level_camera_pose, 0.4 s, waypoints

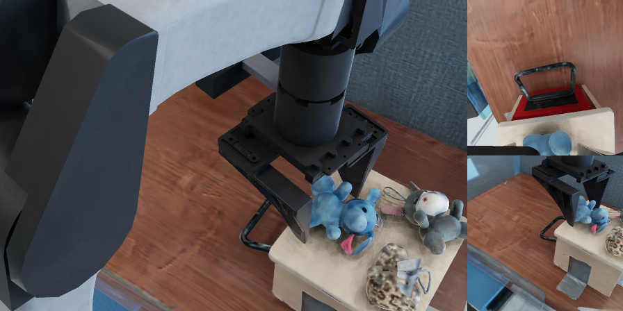R 93 476 313, -1 100 -1, 73 2 68, 74. Camera 600, 0 78 62, 100 0 0
R523619328499600499573502568074

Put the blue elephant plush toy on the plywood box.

R524596329508599507573489568074
